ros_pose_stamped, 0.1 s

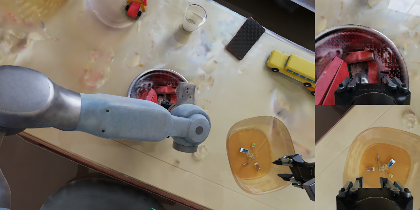R 357 -440 116, 1 0 -100, 79 61 1, 39. L 496 -89 21, 35 -2 -94, 11 -99 6, 37. Camera 293 79 862, 21 -14 -97, 22 -96 19
right_pose: {position: {x: 0.3573, y: -0.4400, z: 0.1165}, orientation: {x: 0.441, y: 0.897, z: 0.003, w: 0.002}}
right_gripper: {position: 0.0391}
left_pose: {position: {x: 0.4959, y: -0.0892, z: 0.0211}, orientation: {x: 0.982, y: 0.062, z: 0.179, w: 0.022}}
left_gripper: {position: 0.0368}

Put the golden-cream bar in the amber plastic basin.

right_pose: {position: {x: 0.3576, y: -0.4400, z: 0.1167}, orientation: {x: 0.441, y: 0.897, z: 0.004, w: 0.002}}
right_gripper: {position: 0.0382}
left_pose: {position: {x: 0.4962, y: -0.0892, z: 0.0212}, orientation: {x: 0.982, y: 0.062, z: 0.179, w: 0.021}}
left_gripper: {position: 0.0350}
